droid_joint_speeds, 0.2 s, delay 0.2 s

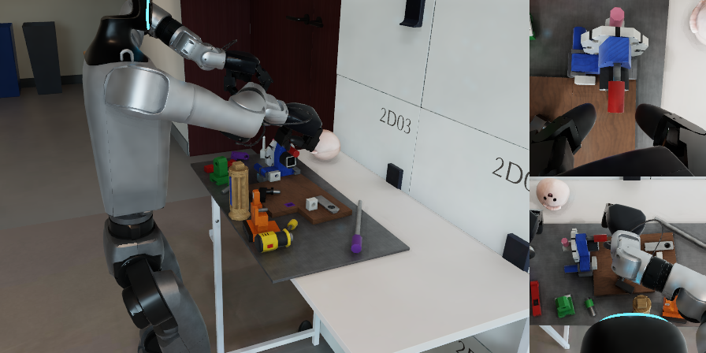R joints -72 -7 65 27 23 65 -23, 381 65 119, 8 44 -89, 98 11 14, 35, tips -16 62 128, -17 106 125, -50 44 58. L joints -115 86 -130 -30 -28 38 23, 321 214 200, 16 -4 -99, 95 -24 17, 35, tips 10 61 124, 12 104 130, 46 41 54. Camera -90 -920 514, 34 85 -40, 93 -37 1

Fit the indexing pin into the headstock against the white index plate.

[0.03, 0.01, -0.03, -0.03, 0.00, 0.03, -0.06, 0.55, 0.000, 0.000, 0.000, 0.000, 0.000, 0.000, 0.000, 0.000, 0.000, 0.00, 0.00, 0.00, 0.00, 0.00, 0.00, 0.00, 0.58, 0.000, 0.000, 0.000, 0.000, 0.000, 0.000, 0.000, 0.000, 0.000]
